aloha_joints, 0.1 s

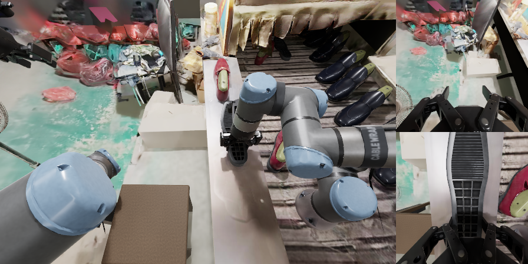R joints -9 -74 -126 -71 90 79, 187 -150 173, 0 0 -100, 4 -100 0, 71. L joints -45 -52 -110 -86 70 41, 370 524 414, 47 0 -88, -1 -100 0, 87. Camera -121 -19 752, 55 3 -83, 2 -100 -2
[-0.792, -0.916, -1.926, -1.509, 1.229, 0.719, 1.00, -0.156, -1.286, -2.192, -1.236, 1.573, 1.373, 0.81]

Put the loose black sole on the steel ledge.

[-0.792, -0.916, -1.926, -1.509, 1.229, 0.719, 1.00, -0.145, -1.333, -2.204, -1.176, 1.571, 1.384, 0.36]
